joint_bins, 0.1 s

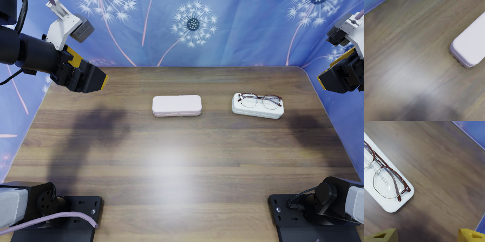R joints -13 62 58 -54 -16 -51, 273 -327 207, 56 16 -82, 59 -76 26, 38. L joints -3 70 58 -48 27 29, 293 221 196, 43 -47 -77, -66 -75 8, 90. Camera -14 12 498, 48 -1 -87, -1 -100 0

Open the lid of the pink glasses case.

128 127 121 135 125 117 66 124 134 124 138 133 134 243
